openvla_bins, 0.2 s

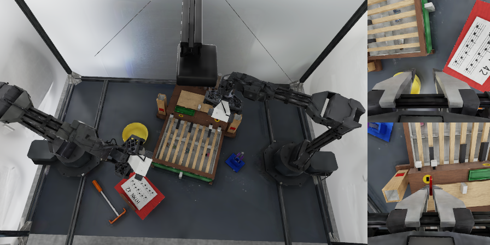R 145 -43 916, -11 51 85, -95 -32 7, 5. L -168 136 847, 34 26 90, -38 92 -13, 31. Camera 998, 2 -43 -90

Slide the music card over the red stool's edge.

130 132 142 132 130 125 0 101 137 131 120 115 174 155
